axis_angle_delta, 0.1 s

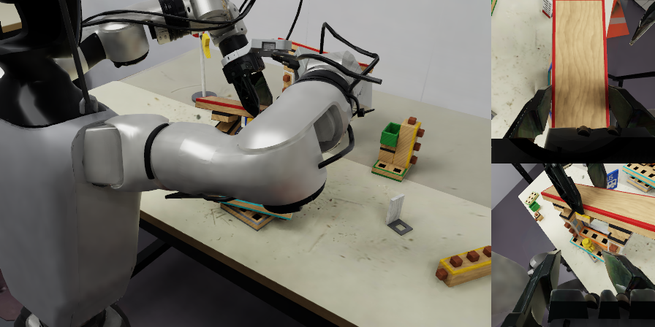R 238 -164 220, 27 73 -62, 72 -58 -37, 50. L 316 -89 194, -13 -60 -79, -91 -24 34, 63. Camera -253 -467 541, 67 49 -55, 59 -81 0

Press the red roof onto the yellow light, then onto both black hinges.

right position: 0.0 0.0 0.0; rotation: 0.87 -0.23 0.42 0.1; gripper: 5.0
left position: -0.1 -0.1 0.0; rotation: 0.12 -0.98 0.16 0.4; gripper: 2.8
